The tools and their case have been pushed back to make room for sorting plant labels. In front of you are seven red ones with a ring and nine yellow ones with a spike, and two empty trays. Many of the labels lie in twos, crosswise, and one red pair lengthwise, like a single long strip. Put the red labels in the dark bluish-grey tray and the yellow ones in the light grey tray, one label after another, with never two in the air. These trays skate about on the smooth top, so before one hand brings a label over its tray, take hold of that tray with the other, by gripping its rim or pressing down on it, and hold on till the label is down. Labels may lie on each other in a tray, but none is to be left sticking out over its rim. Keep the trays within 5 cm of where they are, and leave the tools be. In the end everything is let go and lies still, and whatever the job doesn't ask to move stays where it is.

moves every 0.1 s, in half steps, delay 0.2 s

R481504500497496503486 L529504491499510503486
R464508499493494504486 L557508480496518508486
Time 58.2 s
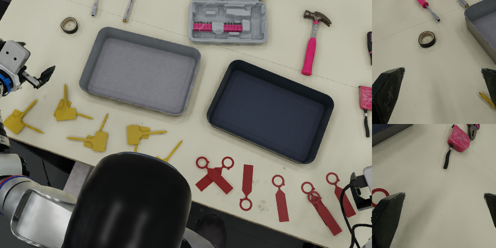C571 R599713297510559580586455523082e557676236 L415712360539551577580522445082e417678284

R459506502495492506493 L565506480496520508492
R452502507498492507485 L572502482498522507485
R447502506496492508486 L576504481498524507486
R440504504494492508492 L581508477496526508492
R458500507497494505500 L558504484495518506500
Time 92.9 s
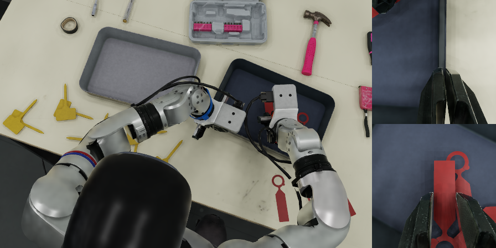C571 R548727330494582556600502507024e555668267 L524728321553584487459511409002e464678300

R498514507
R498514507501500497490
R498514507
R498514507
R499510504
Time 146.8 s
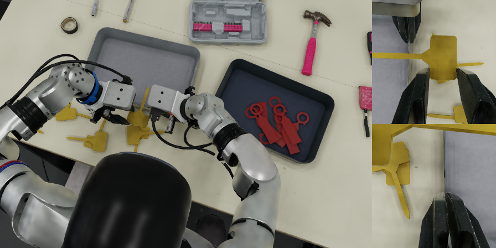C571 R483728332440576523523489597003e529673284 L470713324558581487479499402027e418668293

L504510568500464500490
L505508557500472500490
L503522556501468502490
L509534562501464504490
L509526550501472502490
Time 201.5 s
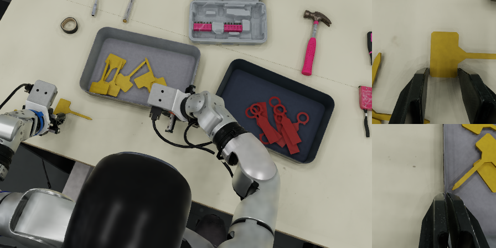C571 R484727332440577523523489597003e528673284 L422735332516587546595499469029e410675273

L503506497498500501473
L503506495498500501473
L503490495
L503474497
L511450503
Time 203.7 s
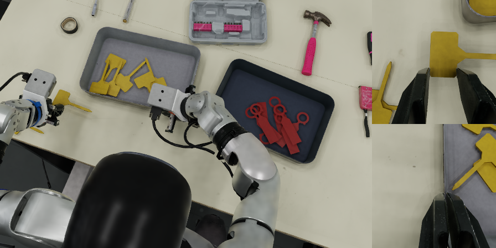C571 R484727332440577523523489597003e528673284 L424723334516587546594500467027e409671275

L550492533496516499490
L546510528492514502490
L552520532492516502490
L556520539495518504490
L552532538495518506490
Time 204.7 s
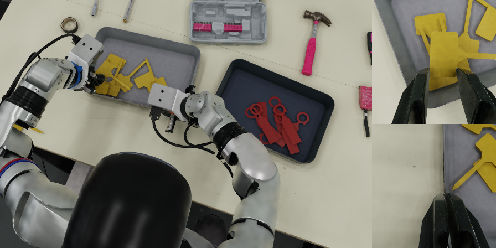C571 R484727332440577523523489597003e528673284 L448722352529587539582498443027e422671296

L514528512501508502490
L512524511503506501490
L511518509503506501490
L511516509503506501490
L511514507
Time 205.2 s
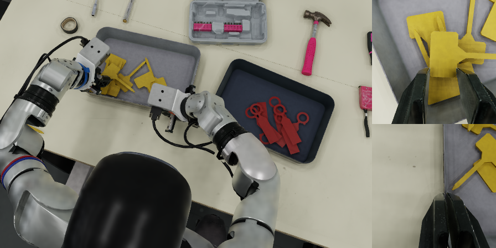C571 R484727332440577523523489597003e528673284 L450728353530588537580498440027e425673298

L513514509
L513514509503506501490
L511508507501506502490
L506502505501504502514
L508500504501504502514
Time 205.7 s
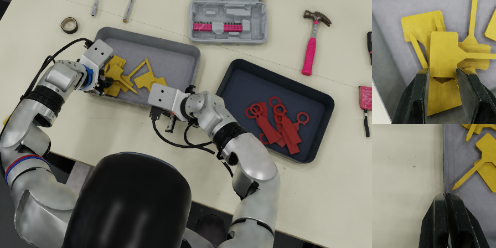C571 R484727332440577523523489597003e528673284 L451731354531588537579498439027e428674299

L509500503502504499511
L509500503
L509498503
L504500501
L504498501
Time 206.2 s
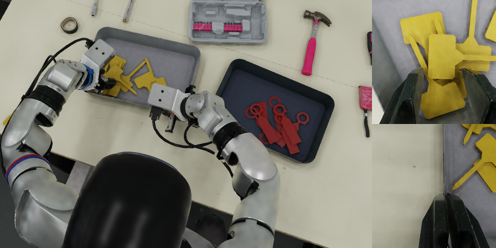C571 R484727332440577523523489597003e528673284 L451732355531587537579498438040e428674299

hold
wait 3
L490474495
L479446492499500503500
L461432483496498501500
L450434474492498500500
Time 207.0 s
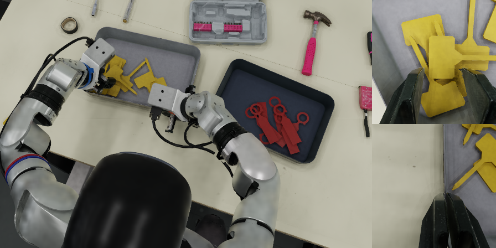C571 R484727332440577523523489597003e528673284 L450729355530587538577500437040e427673299

L442450468494498500486
L437466465494498500486
L451478471495500497492
L449484476497500497495
L440492475497498499500
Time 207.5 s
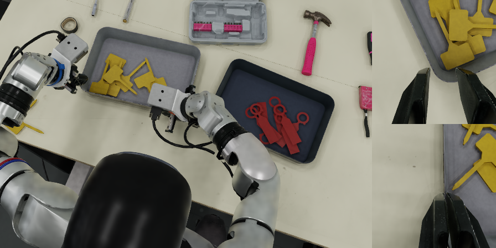C571 R484727332440577523523489597003e528673284 L437718349527590534578501438027e417665294

L437494478
L437500480500498500500
L430506478
L431508480500498500500
L431512481501496502500
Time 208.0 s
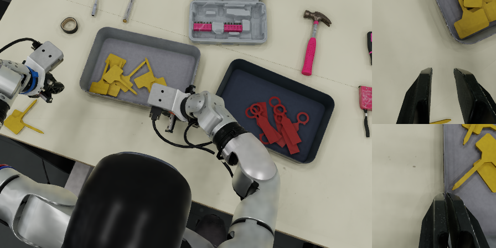C571 R484727332440577523523489597003e528673284 L425718343527591531578499437023e412661288

L431518481
L431520480499496504500
L450510488
L461514489
L464524484497498503500
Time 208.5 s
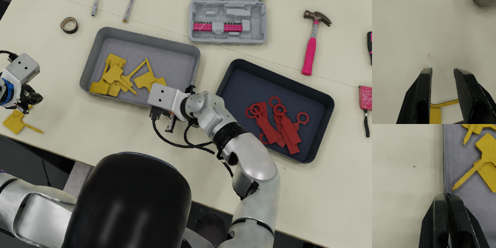C571 R484727332440577523523489597003e528673284 L412722338527591531578498438023e410661285

L461524483495496504500
L464520484495496506500
L471514486
L473514487
L475514487
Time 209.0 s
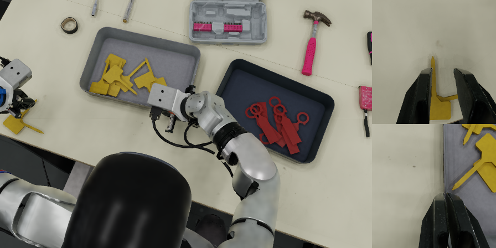C571 R484727332440577523523489597003e528673284 L407725337526592530578498438023e410663285

L473514487
L476510489
L478508490
L482506491
L484504490
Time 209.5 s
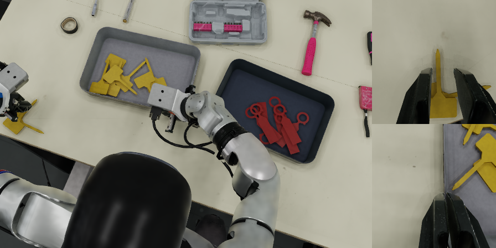C571 R484727332440577523523489597003e528673284 L405728336526592530578499438023e411665285

L487502491
L489502491
L487502491
L489502493
L491500497
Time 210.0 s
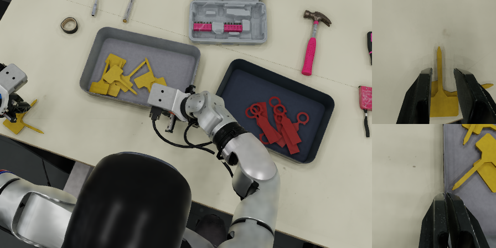C571 R484727332440577523523489597003e528673284 L404728335525592530578499438023e411665285

L496500499
hold
hold
hold
hold
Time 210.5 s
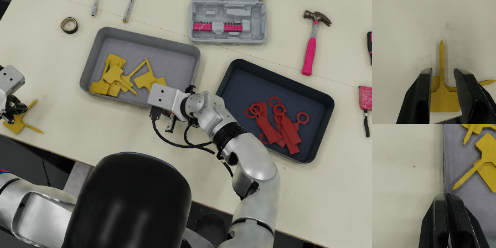C571 R484727332440577523523489597003e528673284 L403729334524592530579499439023e411666285

L499522498500498500500
L497544497498496501500
L495544497
L492532494
L491516492499500503477
L498510494500500500477
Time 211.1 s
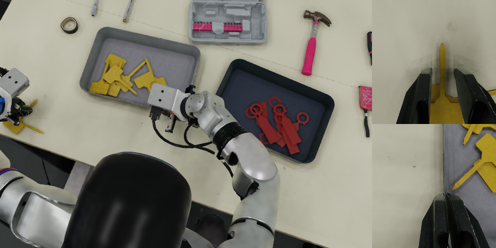C571 R484727332440577523523489597003e528673284 L403734335524592530580499440023e414669288

L503506497500500500490
L503506497
L503506495
L501506496
L501490496
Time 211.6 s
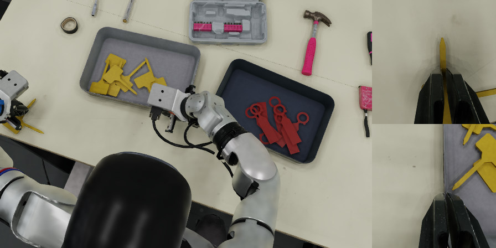C571 R484727332440577523523489597003e528673284 L402735334523592530580500440005e414670288

L501474496
L515450502
L527430519
L526450517
L521476512
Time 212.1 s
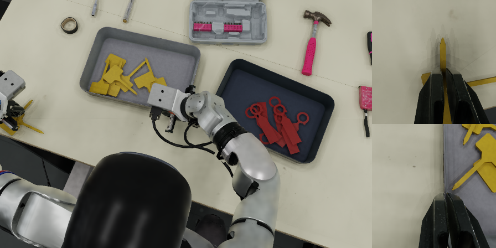C571 R484727332440577523523489597003e528673284 L401731333521594528580500441005e411667285

L507490508
L502490508
L500490506
L500490508
L500492506
